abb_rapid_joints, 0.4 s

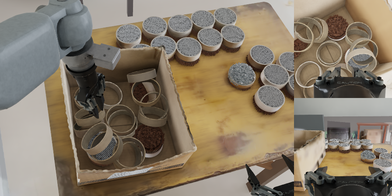R joints -98 58 72 133 43 -31 -22, 420 -334 163, 93 25 -28, 26 -97 1, 101. L joints 113 79 -64 -65 -66 3 74, 551 87 154, -13 -14 -98, -94 35 7, 28. Camera 169 3 870, 51 -5 -86, -1 -100 6
T_ROB_R: MoveAbsJ [-98.3,58.4,72.4,133.2,43.5,-31.5,-22.1], vmax, fine, tool0;
T_ROB_R: g_MoveTo 101.0;
T_ROB_L: MoveAbsJ [112.6,78.9,-63.8,-65.1,-66.2,3.1,73.6], vmax, fine, tool0;
T_ROB_L: g_MoveTo 27.5;

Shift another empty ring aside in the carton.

T_ROB_L: MoveAbsJ [112.8,78.6,-63.9,-66.4,-66.0,3.5,72.7], vmax, fine, tool0;
T_ROB_L: g_MoveTo 27.9;
